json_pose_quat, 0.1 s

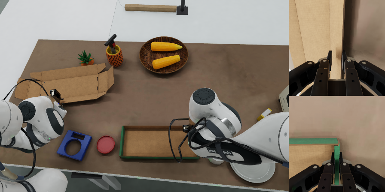R 369 -128 23, 2 -6 -100, 7 -100 7, 10. L 493 545 33, 57 14 -81, -79 -18 -58, 22. Camera -4 16 949, 52 10 -85, 10 -99 -6
{"right": {"position": [0.369, -0.128, 0.023], "rotation": [0.032, 0.999, 0.036, 0.007], "gripper": 0.010}, "left": {"position": [0.493, 0.545, 0.033], "rotation": [0.241, -0.746, 0.591, -0.190], "gripper": 0.022}}

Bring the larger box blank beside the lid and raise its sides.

{"right": {"gripper": 0.000}, "left": {"position": [0.496, 0.544, 0.027], "rotation": [0.239, -0.741, 0.598, -0.192], "gripper": 0.000}}
